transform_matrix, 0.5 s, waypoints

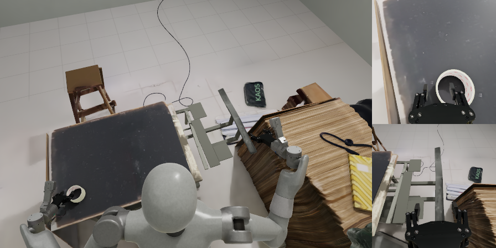R 463 -434 283, 77 29 -56, 36 -93 1, 71. L 203 607 59, 70 0 -71, 0 -100 0, 48. Camera -98 -23 1304, 52 -2 -86, -1 -100 2
right matrix: 0.522 0.361 0.773 0.463 0.211 -0.933 0.293 -0.434 0.827 0.010 -0.563 0.283; gripper: 0.071
left matrix: 0.711 -0.002 0.704 0.203 0.002 -1.000 -0.004 0.607 0.704 0.004 -0.711 0.059; gripper: 0.048

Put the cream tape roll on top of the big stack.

left matrix: 0.707 -0.002 0.707 0.205 0.001 -1.000 -0.004 0.607 0.707 0.004 -0.707 0.037; gripper: 0.039
